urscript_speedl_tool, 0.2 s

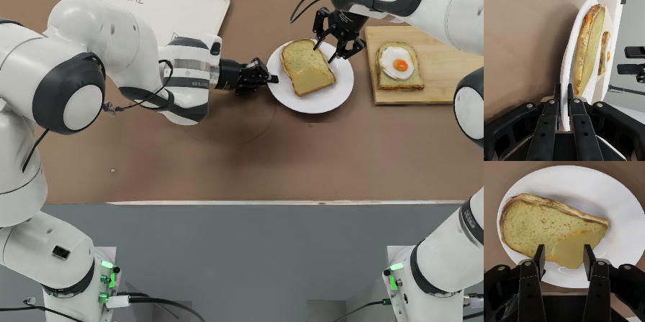R 199 974 715, -32 94 -10, 71 16 -69, 45. L 72 1036 675, 88 45 16, 44 -89 8, 10. Camera 1063, -1 92 40, 100 1 0

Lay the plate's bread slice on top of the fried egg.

speedl(in_tool([-0.086, -0.037, 0.031, 0.14, -0.11, 0.42]), a=5) # right
rq_move(124) # right
speedl(in_tool([0.000, 0.000, 0.000, 0.00, 0.00, 0.00]), a=5) # left
rq_move(255) # left
